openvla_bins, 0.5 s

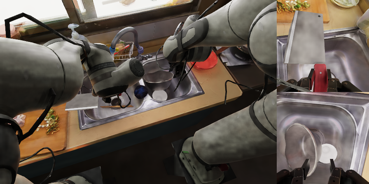R 203 -110 871, -5 50 87, 38 81 -44, 45. L -184 6 780, -53 24 81, 0 -96 29, 28. Camera 978, 0 -47 -88

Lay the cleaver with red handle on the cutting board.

111 137 150 128 128 128 131 71 123 136 128 116 118 0
